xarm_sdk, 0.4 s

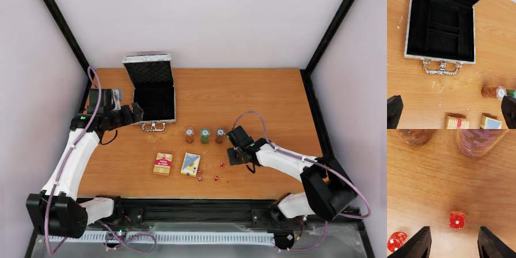R 243 -164 43, 37 8 -93, 20 -98 0, 41. L 324 248 222, 62 -24 -75, 9 -92 37, 89. Camera -172 -6 965, 51 2 -86, 1 -100 -2
right.set_servo_cartesian([242.7, -164.0, 42.7, -179.9, -22.1, 11.5])
right.set_gripper_position(390)
left.set_servo_cartesian([324.2, 248.4, 222.1, 153.4, -33.4, 20.8])
left.set_gripper_position(850)

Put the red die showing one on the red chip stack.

right.set_servo_cartesian([249.4, -165.8, 29.9, -180.2, -22.2, 8.7])
right.set_gripper_position(385)
left.set_servo_cartesian([324.3, 248.3, 222.4, 153.4, -33.5, 20.8])
